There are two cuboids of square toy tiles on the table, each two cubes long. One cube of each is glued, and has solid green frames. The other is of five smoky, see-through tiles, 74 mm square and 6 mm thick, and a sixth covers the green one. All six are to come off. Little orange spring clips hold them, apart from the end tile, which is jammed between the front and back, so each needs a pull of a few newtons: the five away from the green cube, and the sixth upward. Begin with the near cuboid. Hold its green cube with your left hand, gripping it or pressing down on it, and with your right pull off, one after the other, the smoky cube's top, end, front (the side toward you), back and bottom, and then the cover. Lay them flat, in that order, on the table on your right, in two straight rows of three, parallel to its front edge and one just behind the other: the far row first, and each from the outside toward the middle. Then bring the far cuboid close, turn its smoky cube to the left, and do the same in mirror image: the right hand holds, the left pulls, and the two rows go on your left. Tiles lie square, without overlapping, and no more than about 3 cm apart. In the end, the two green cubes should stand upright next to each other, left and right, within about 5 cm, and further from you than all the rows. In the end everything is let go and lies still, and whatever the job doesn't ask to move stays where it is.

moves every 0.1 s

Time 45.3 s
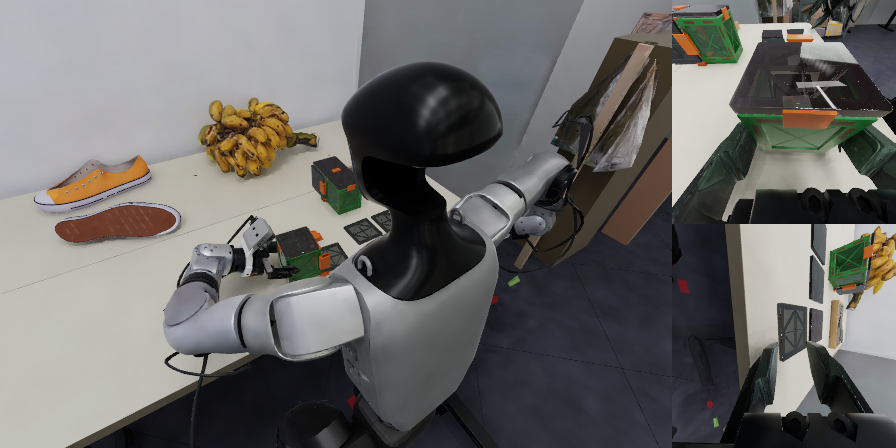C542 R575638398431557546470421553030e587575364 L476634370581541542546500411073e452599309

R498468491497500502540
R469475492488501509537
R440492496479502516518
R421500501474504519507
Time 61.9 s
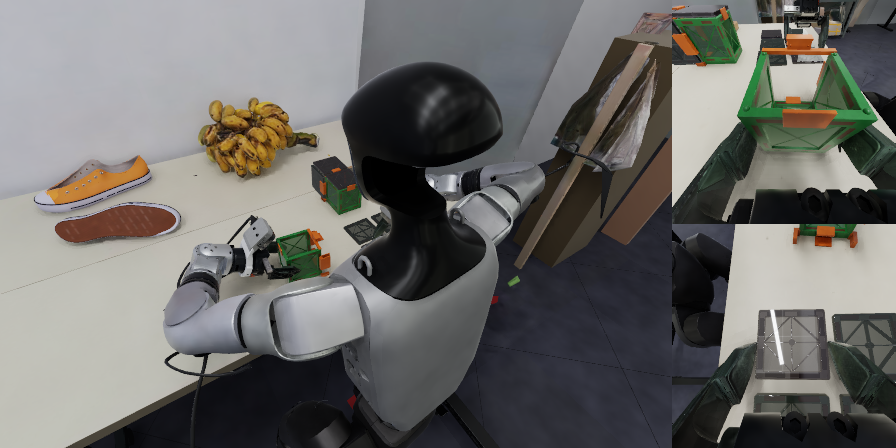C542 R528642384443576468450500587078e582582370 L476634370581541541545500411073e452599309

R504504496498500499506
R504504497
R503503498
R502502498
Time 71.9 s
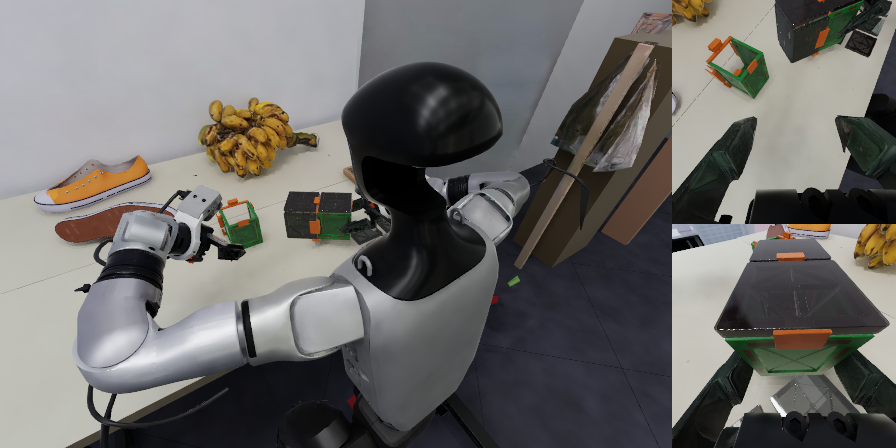C542 R502630397411545503505504600073e578589372 L448611357536571561586499449080e447576288

R494495468502468503490
R495495468502468503490
R495497466501469503490
R496499466500469502490
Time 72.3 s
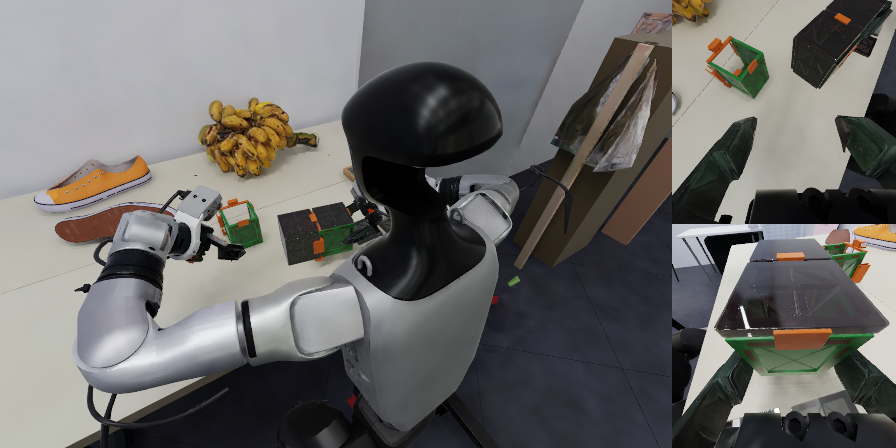C542 R500629385415543469466502594073e575592374 L448611357536571561586499449080e447576288

R498503475500477501490
R499507484500485501490
R500511493500494501490 L518499505499509501500
R499511497500497502490 L536498510498519502500
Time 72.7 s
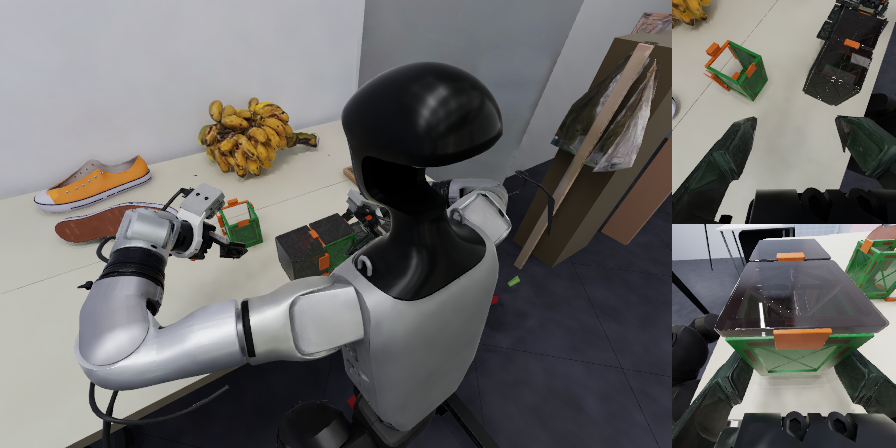C542 R499632379422544455451502587073e571595375 L451610359539571559583500445080e447577290

R499511500 L556499514496530504500
R500513500 L565501515494536505500
R500508499 L558509513494530505500
R500503499 L546517510495521504500
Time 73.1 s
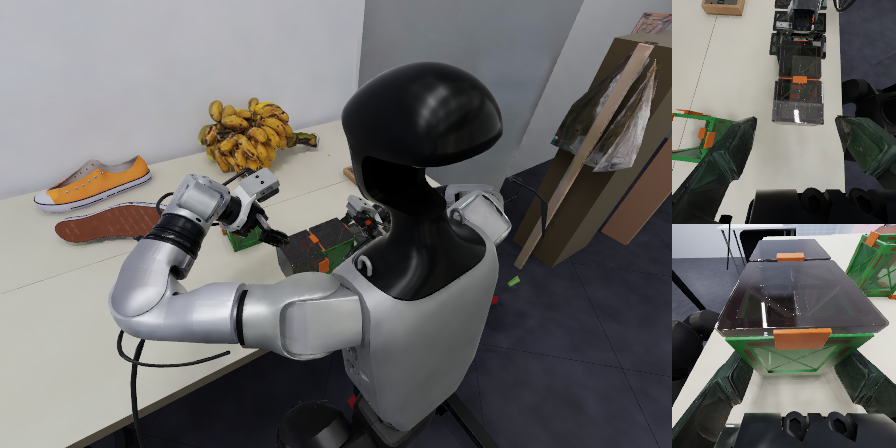C542 R499635379422543454450501586073e570597375 L472610365556574537556500417080e446579304

R500502499 L531525508497510502500
R500502499 L523527509499505502500
R501502499 L512518505
R501502499 L505508502
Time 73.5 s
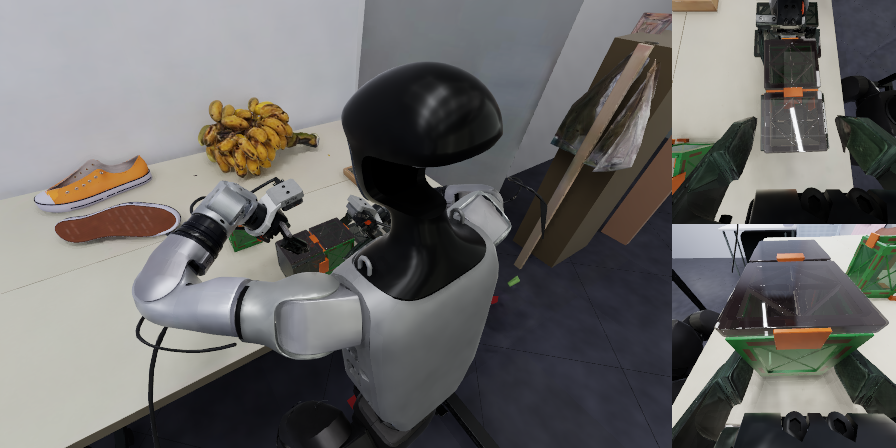C542 R499635379422542454449500586073e570597375 L480617368557576532550499414080e447583310

R501502499 L501502499
R501502499 L502501499
R501502499
R501502499 L502501499
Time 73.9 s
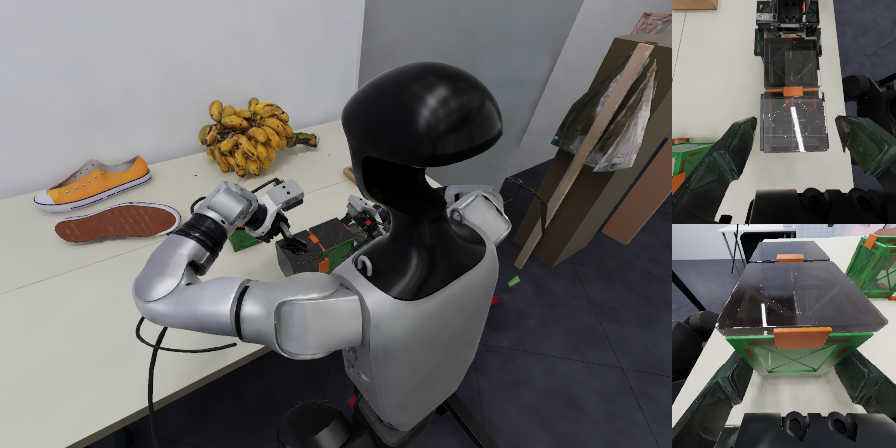C542 R499635379422542454450501587073e570597375 L480617368556576532550499414080e447583310

hold
hold
hold
L499505500500499499500
L497510499
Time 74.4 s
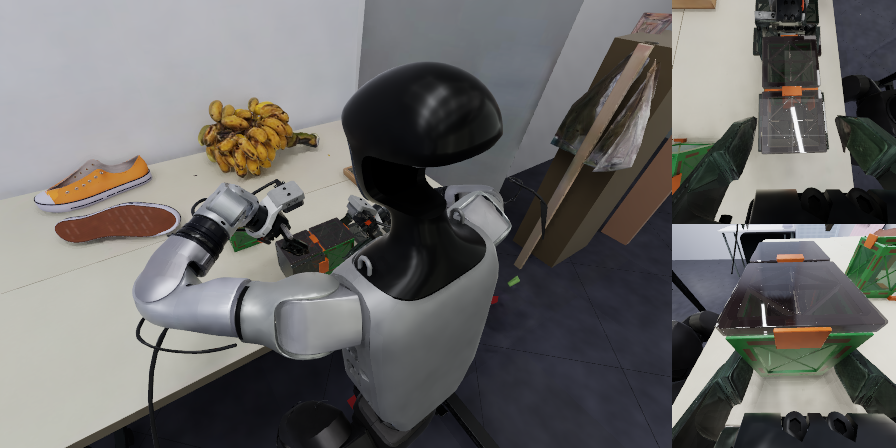C542 R499635379421542454450501587073e570598375 L480618368557576532550499414080e447583310

L497512500
L497511501
L497507502
L498505501
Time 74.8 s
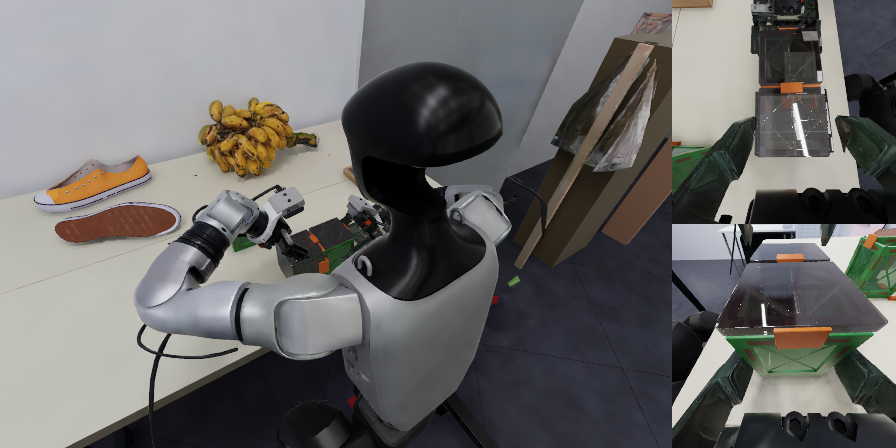C542 R499635379421542454450501587073e570598375 L480621368557575532549500413080e447585309

L498504500499498501481
L498502499499499500481
L499501499499499500489
L499500499499499500489
L499500499499499500489
L493500496
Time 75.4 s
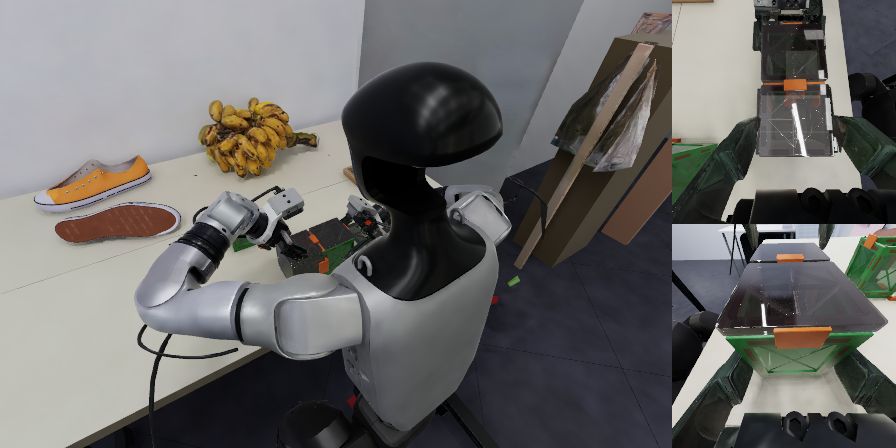C542 R499635379421541454450501587073e570598375 L480622368556576533551500414074e447585309

L488500493
L484498491
L483496491
L483487493
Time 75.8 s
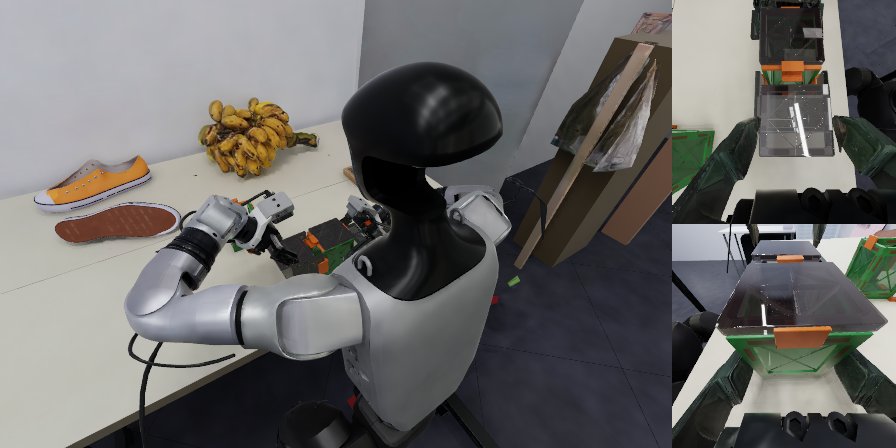C542 R499635379421541454450501586073e570598375 L475621364556576531551498414074e447584305

L485478494
L490482497
L496489500
L500495502
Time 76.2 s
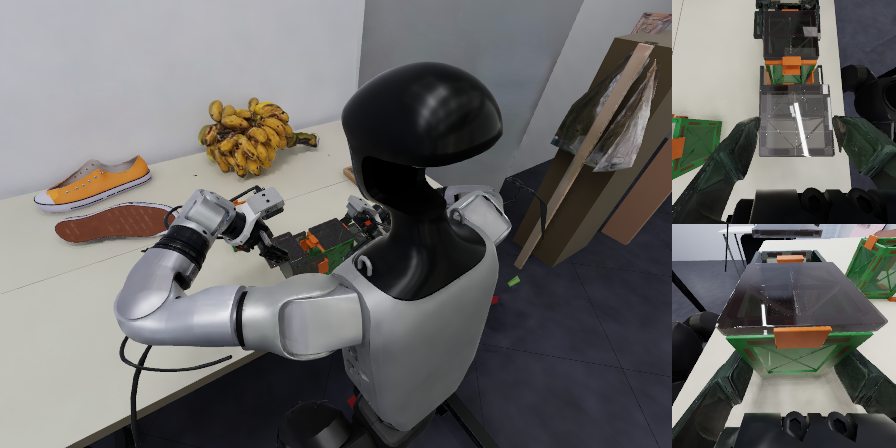C542 R499635379421541454450501586073e570598375 L471618362556577531551498414074e446582303

L500495503
L500495503
L499496502
L500496502
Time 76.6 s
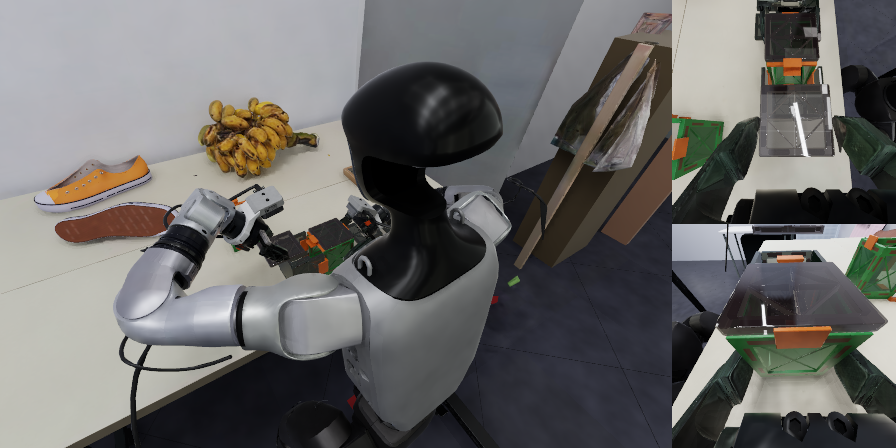C542 R499635379421541454450501586073e570598375 L471617363556577532551499414074e446581303

L500498501
hold
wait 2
L490503497500493500490
L480506494500486500490
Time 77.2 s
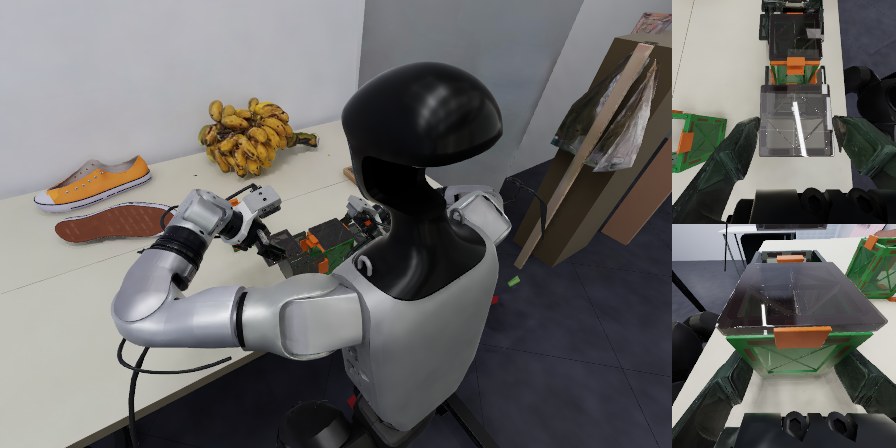C542 R499635379421541454450501586073e570598375 L469617362554576536556500417074e446581301

L465512488500474500490
L456515484500467499490
L448516481500461499490
L445516482501459500490
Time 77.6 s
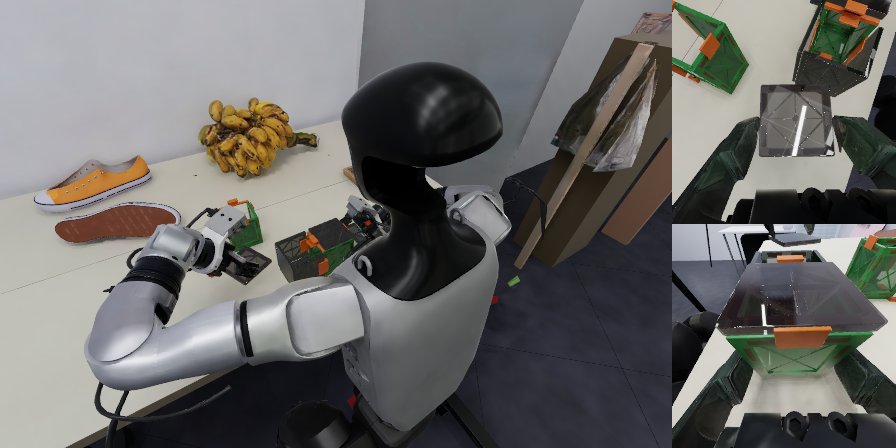C542 R499635379421541454450501586073e570598375 L451624355534577554585499448074e447580289

L443516482501457500490
L441516482502456500490
L438516481502455500490
L437517480502455500490
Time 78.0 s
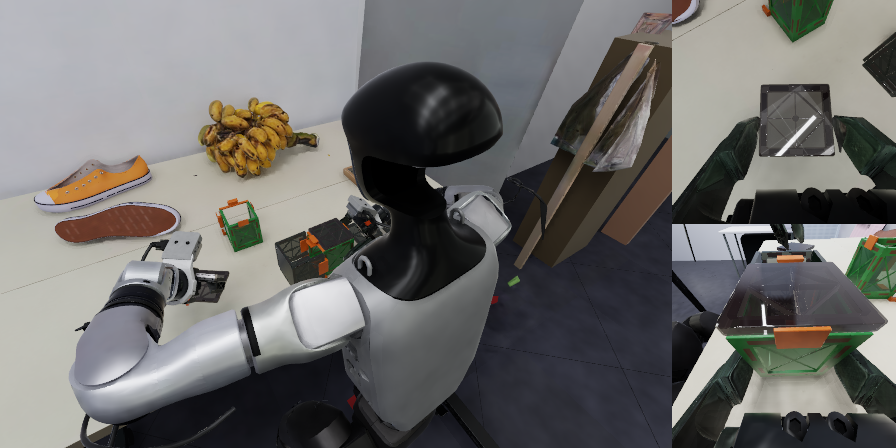C542 R499635379421541454450501586073e570598375 L431630347501577563600499499074e449578282

L437517479501456500490
L437518477500456500490
L454520481500467500490
L469522483499478499490e500520503
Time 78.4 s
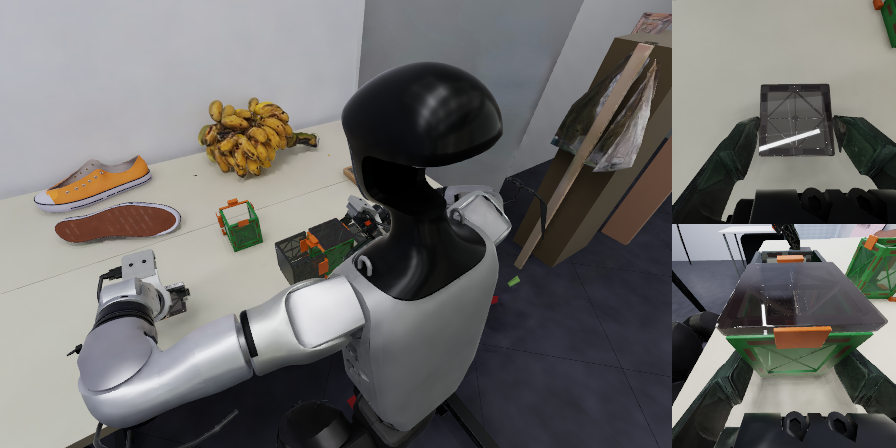C542 R499635379421541454450501586073e570598375 L413637341473577558590499544074e449582282

L485522490499489500490e501519502
L492521494498495501490
L494513495498499502490
L497508495
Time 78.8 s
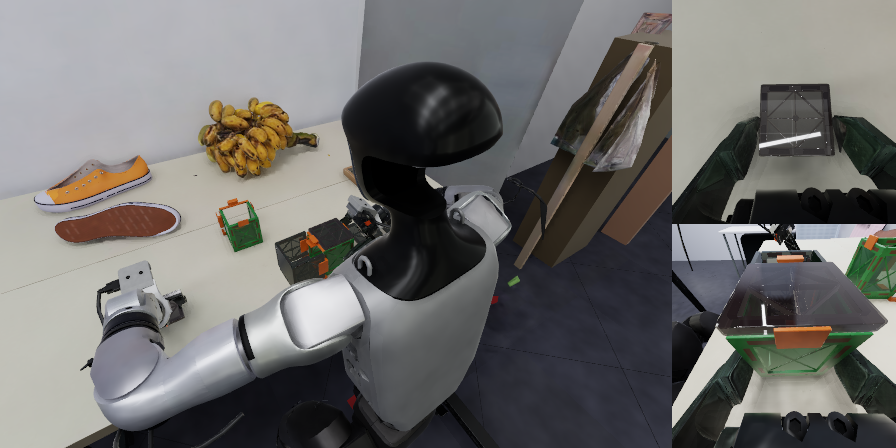C542 R499635379421541454450501586073e570598375 L411642341469576557587498550074e449588283

L499505494498500501514
L501505496498500500509
L500505496498500500506
L500504495
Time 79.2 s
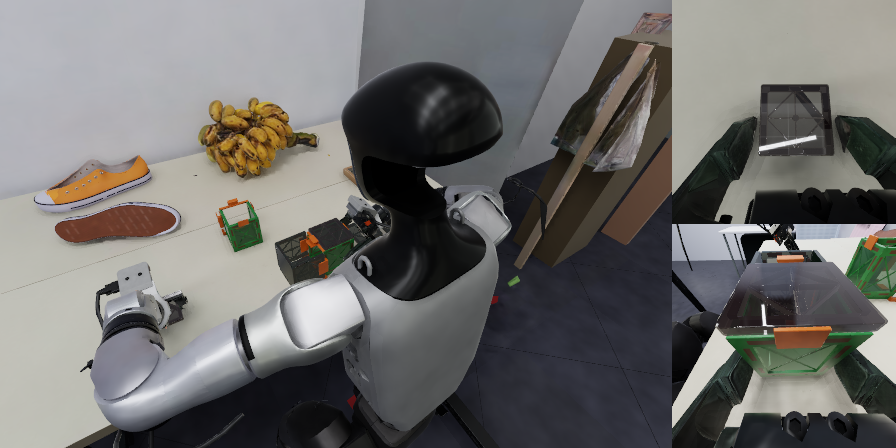C542 R499635379421541454450501586073e570598375 L411642340469576557587498550080e449588283

L501504497
L501503497
L500493497
L501484498
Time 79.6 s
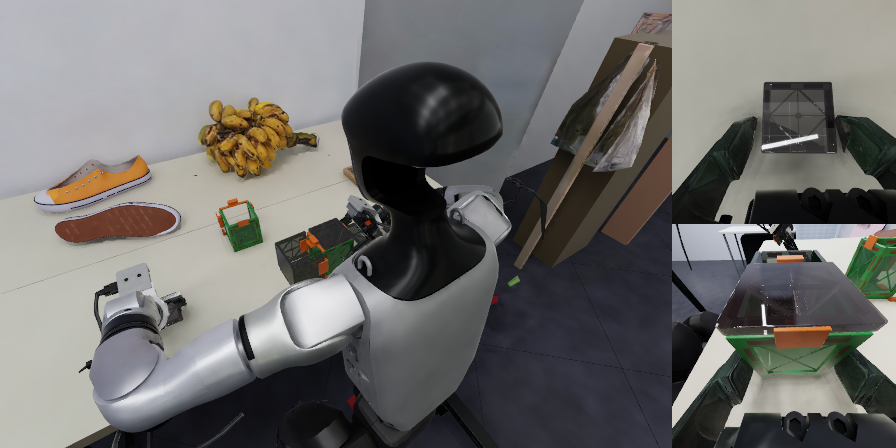C542 R499635379421541454450501586073e570598375 L410642339468577555587500550080e449587283

L501486500
L501490504
L500495504
L500496503
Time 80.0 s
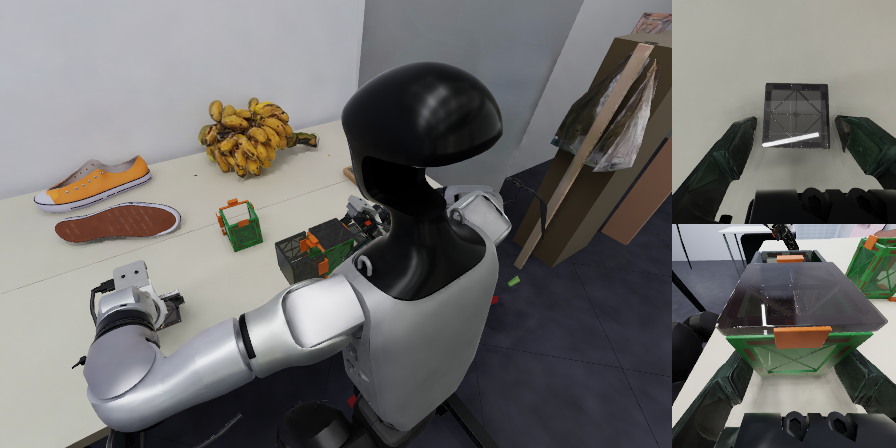C542 R499635379421541454450501586073e570598375 L410640338468578554587500550080e449585282

L500495503
L500496503
L500496503
L499497501
hold
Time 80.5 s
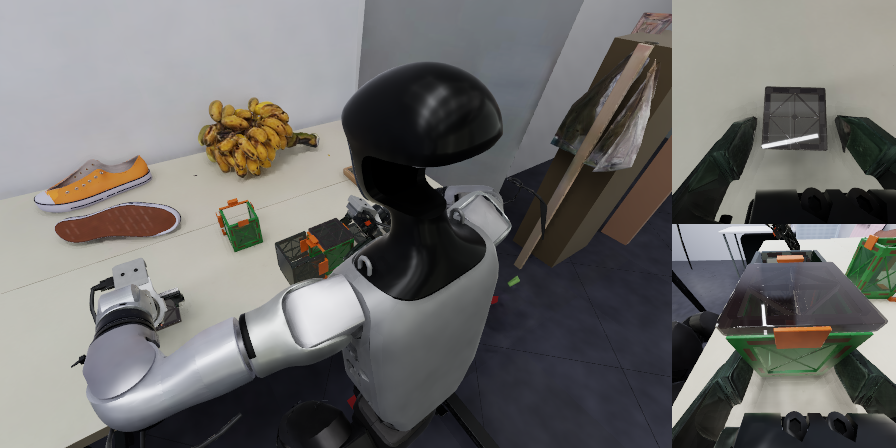C542 R499635379421541454450501586073e570598375 L410639339468577555587500550080e449585282

hold
hold
hold
L507497504495507503460
L514494509491514506460
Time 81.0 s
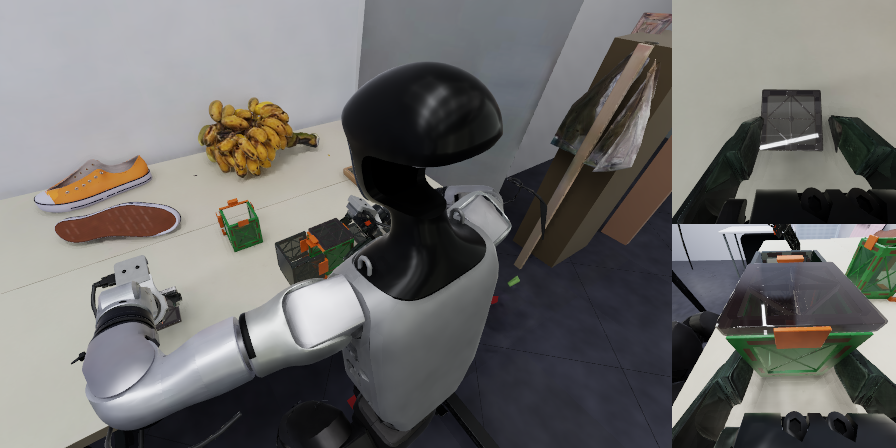C542 R499635379421541454450501586073e570598375 L412637341470577555589502546058e448584284

L526489515482526511463
L534488517474535514482
L539487519469541517493
L541491516466542518500
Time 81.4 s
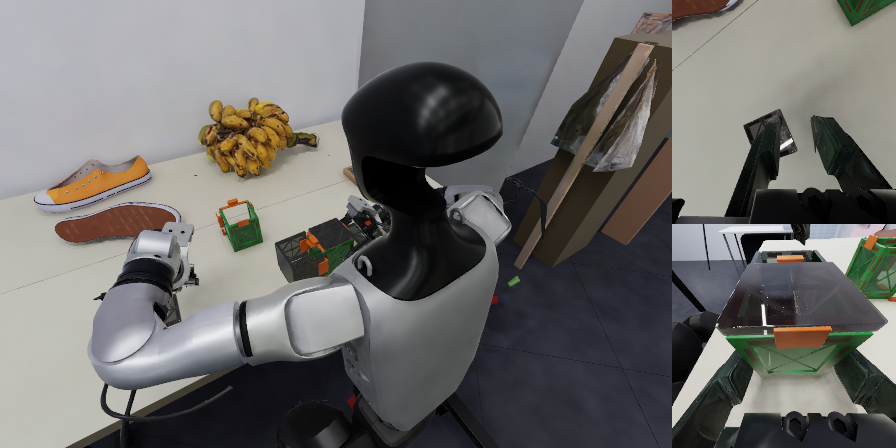C542 R499635379421541454450501586073e570598375 L424629352479586547597524500031e446580292

L539491514466543519500
L537491512467543520500
L535493510470545519500
L535495509472547518500
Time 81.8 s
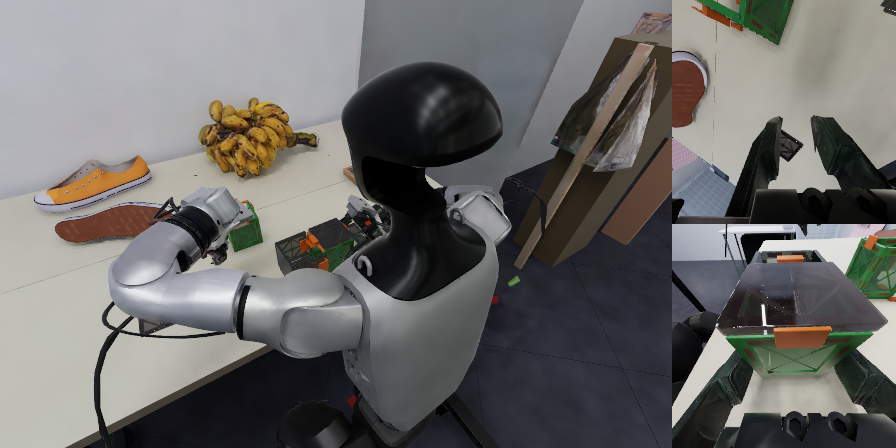C542 R499635379421541454450501586073e570598375 L439622360480594528572534440030e447572307

L534496508476550516500
L535496508478552514500
L535497505481554511500
L535497504483555509500
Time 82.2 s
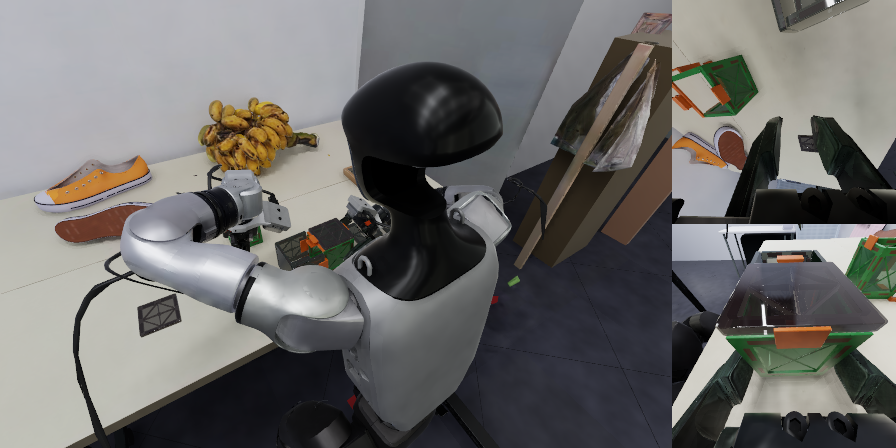C542 R499635379421541454450501586073e570598375 L452619363482597518516521404030e450564313

L534498502485556506500
L535498502487557504500
L533498501488557502500
L533498500489558502500
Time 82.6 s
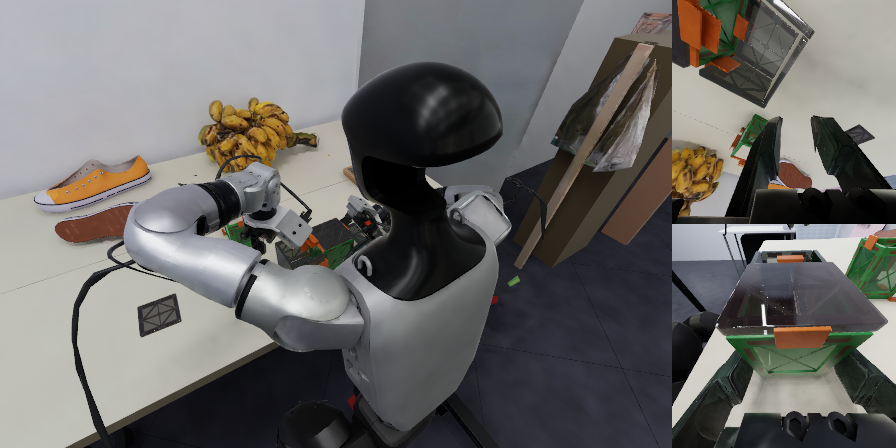C542 R499635379421541454450501586073e570598375 L465619363491599513450506414030e451563315

L530500501491552501500
L526502501492545501500
L515510502495529501500
L507518502497517501500
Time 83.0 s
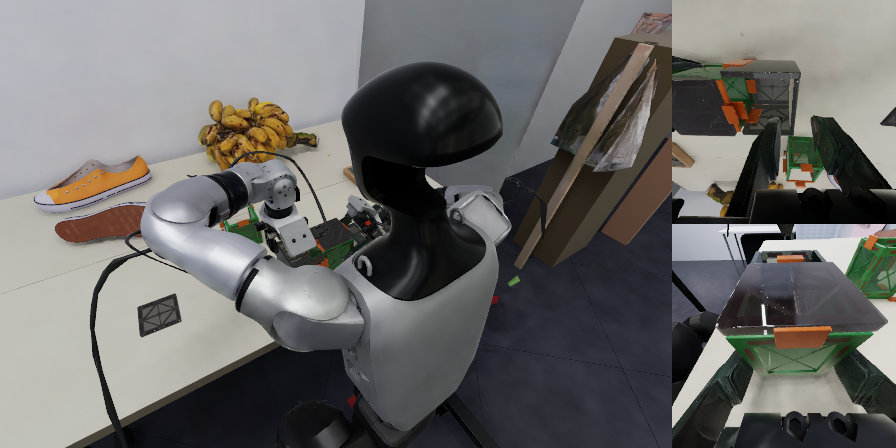C542 R499635379421541454450501586073e570598375 L474620363497600507415501447030e453564320

L501523504499507501500
L499524504500503501500
L498516503
L498508503
